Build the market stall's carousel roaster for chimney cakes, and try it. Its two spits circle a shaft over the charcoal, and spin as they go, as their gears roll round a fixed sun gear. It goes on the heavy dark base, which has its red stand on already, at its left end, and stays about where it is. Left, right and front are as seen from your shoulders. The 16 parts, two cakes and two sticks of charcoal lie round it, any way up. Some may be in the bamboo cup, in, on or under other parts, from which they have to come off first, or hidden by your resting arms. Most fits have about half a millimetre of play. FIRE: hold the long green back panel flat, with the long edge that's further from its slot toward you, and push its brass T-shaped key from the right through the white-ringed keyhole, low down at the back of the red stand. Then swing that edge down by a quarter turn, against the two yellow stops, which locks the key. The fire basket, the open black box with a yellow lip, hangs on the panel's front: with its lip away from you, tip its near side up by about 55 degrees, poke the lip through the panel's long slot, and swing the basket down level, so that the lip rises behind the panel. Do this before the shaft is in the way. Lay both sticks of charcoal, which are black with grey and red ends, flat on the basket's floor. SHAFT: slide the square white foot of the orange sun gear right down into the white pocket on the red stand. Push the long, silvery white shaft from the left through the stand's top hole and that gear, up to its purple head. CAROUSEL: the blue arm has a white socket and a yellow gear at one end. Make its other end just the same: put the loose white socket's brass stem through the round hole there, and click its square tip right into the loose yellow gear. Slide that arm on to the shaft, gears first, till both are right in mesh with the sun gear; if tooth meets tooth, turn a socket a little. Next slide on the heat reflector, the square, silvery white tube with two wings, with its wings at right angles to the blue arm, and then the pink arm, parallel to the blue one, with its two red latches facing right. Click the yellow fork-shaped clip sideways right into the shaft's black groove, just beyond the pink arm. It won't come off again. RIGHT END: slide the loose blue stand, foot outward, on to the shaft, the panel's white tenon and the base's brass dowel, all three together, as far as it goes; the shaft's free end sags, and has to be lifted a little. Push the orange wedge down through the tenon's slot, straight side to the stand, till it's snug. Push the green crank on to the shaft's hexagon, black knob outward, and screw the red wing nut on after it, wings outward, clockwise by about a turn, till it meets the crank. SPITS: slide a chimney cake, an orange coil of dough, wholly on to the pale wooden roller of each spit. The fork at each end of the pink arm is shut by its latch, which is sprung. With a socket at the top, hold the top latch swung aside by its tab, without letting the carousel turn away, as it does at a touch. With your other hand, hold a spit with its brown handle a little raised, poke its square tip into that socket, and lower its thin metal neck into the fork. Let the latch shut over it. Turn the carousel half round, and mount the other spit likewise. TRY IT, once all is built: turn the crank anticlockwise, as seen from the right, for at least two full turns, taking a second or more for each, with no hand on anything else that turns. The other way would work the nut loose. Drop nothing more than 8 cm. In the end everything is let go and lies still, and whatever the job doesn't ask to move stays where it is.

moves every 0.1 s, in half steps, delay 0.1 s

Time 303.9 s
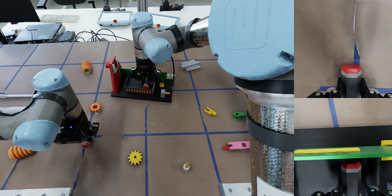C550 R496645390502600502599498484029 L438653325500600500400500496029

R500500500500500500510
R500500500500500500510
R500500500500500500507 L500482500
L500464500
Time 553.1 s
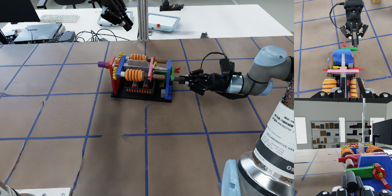C550 R529620372401501513513500599017 L484570385559581495485505401019

R510572556
R511560570
R513542580
R513526588
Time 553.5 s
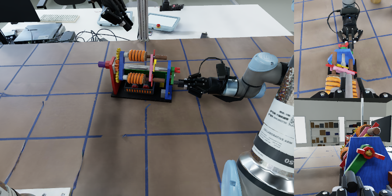C550 R530628378401501513513500599017 L484570385559581495485505401019

R513504590
R513486590
R513464584
R511446576
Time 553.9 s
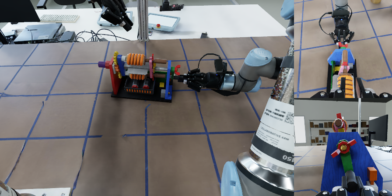C550 R531629389401501513513500599017 L484570385559581495485505401019

R510430560
R508418546
R504410526
R502402510
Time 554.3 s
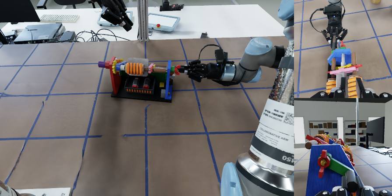C550 R532622397401501513513500599017 L484570385559581495485505401019

R498404486
R496408468
R494418448
R493430432
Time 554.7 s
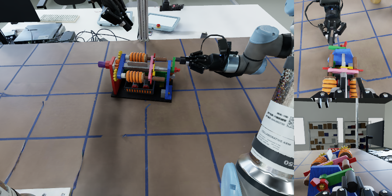C550 R532611396401501513513500599017 L484570385559581495485505401019

R491450418
R489466410
R489488404
R487506402
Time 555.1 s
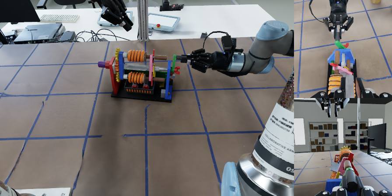C550 R531604388401501513513500599017 L484570385559581495485505401019

R489528410
R491546416
R493562432
R494576444
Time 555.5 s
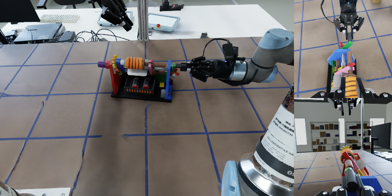C550 R530607377401501513513500599017 L484570385559581495485505401019

R498584466
R500592480
R504592502
R506592520
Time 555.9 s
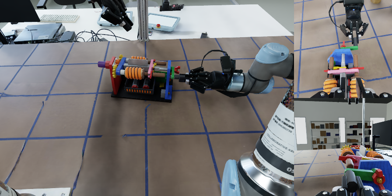C550 R529617372401501513513500599017 L484570385559581495485505401019

R508582540
R510574556
R511556572
R513542582
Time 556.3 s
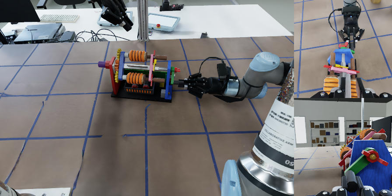C550 R530627376401501513513500599017 L484570385559581495485505401019

R513520588
R513502592
R513480588
R513462584
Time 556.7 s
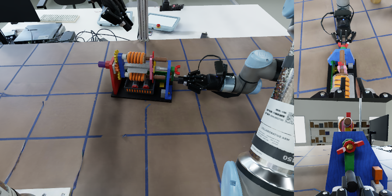C550 R531630386401501513513500599017 L484570385559581495485505401019

R511444572
R510430560
R506418542
R504408526
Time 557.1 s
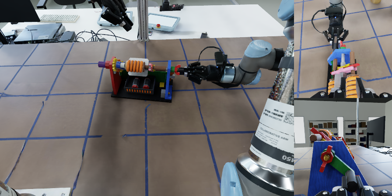C550 R532625395401501513513500599017 L484570385559581495485505401019

R500402504
R498402486
R496410464
R492418448
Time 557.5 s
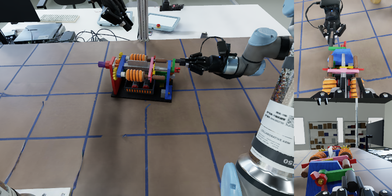C550 R532614397401501513513500599017 L484570385559581495485505401019

R493434430
R491448418
R489470410
R489488404
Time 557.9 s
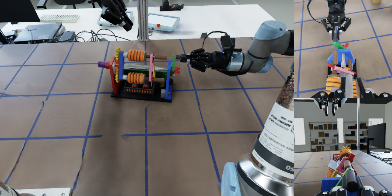C550 R531605390401501513513500599017 L484570385559581495485505401019

R489512406
R489530408
R491550420
R493564430
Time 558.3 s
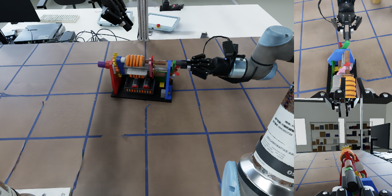C550 R530606379401501513513500599017 L484570385559581495485505401019

R496576450
R498586464
R502592486
R504594504
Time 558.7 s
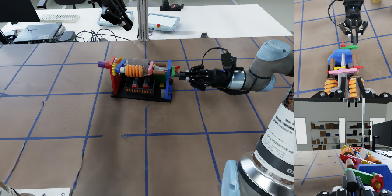C550 R529614372401501513513500599017 L484570385559581495485505401019

R506588526
R508580542
R510564554
R510550562
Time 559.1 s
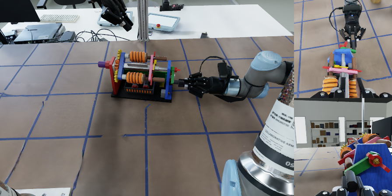C550 R530625374401501513513500599017 L484570385559581495485505401019

R510534558
R510522552
R508512536
R504506522
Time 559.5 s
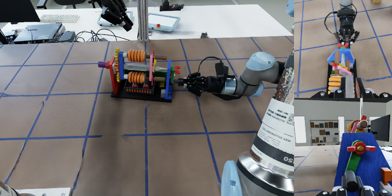C550 R531630381401501513513500599017 L484570385559581495485505401019

R504504512
R502502506
hold
hold
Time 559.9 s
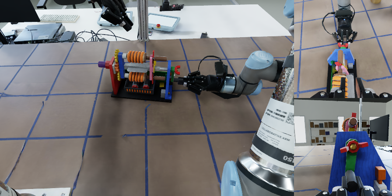C550 R531630384401501513513500599017 L484570385559581495485505401019

hold
hold
hold
R502500498498500500516
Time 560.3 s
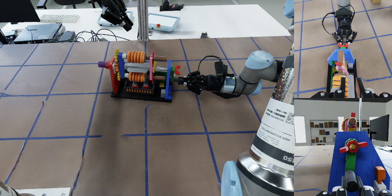C550 R531630384401501513513500599017 L484570385559581495485505401019

R502500498498500500516
R502500498498500500516
R502500498500500500516
R502500498500500500510
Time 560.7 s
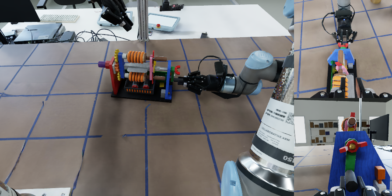C550 R531630384401501513513500599028 L484570385559581495485505401019

hold
R520500496
R538500494
R570498491
R594496489
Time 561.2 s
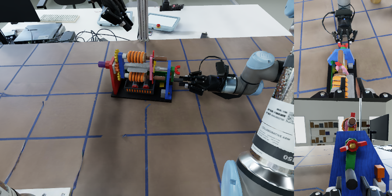C550 R533630383401501513513501599033 L484570385559581495485505401019

R604478487
R606460487
R596440489
R588426489
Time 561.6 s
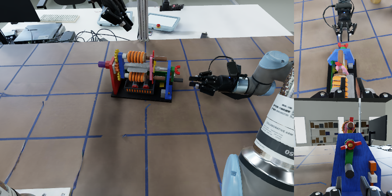C550 R544628382401501513513501599033 L484570385559581495485505401019

R570428491
R556436492
R538454496
R522470498
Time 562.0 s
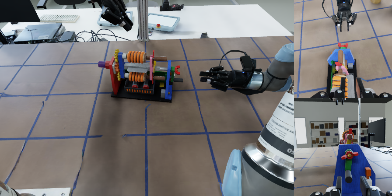C550 R553621380401501513513501599033 L484570385559581495485505401019

R512484500
R506490500
R504494502
R502496502
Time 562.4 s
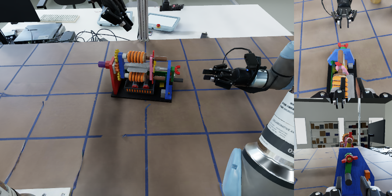C550 R555618380401501513513501599033 L484570385559581495485505401019

hold
hold
hold
hold
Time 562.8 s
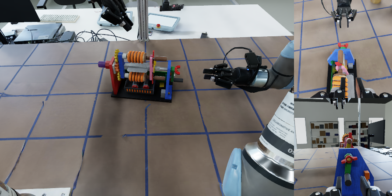C550 R556618380401501513513500599033 L484570385559581495485505401019

hold
hold
hold
hold
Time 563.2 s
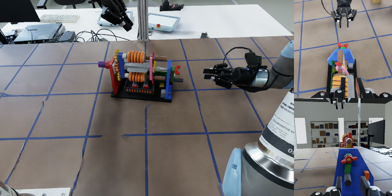C550 R556617380401501513513500599033 L484570385559581495485505401019

hold
hold
hold
hold
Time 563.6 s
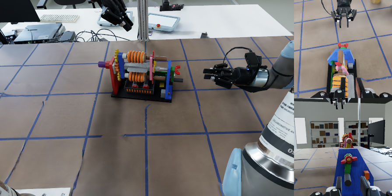C550 R556617380401501513513500599033 L484570385559581495485505401019

hold
hold
hold
hold
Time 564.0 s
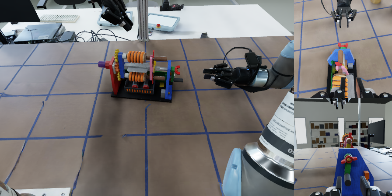C550 R556618380401501513513500599033 L484570385559581495485505401019

done
